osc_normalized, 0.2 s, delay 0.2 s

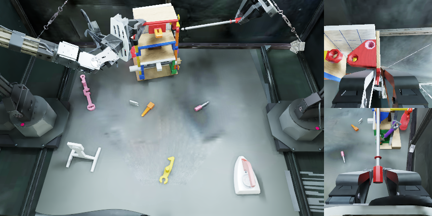R 311 -254 246, -17 69 -71, 97 23 -1, 16. L 210 81 304, 84 -53 -1, -1 -3 100, 5. Camera -428 0 810, 54 2 -84, 2 -100 -1

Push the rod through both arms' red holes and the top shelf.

[0.000, -0.001, -0.007, -0.005, 0.001, 0.003, 1.00, 0.001, -0.008, -0.020, -0.001, 0.002, 0.003, 1.00]
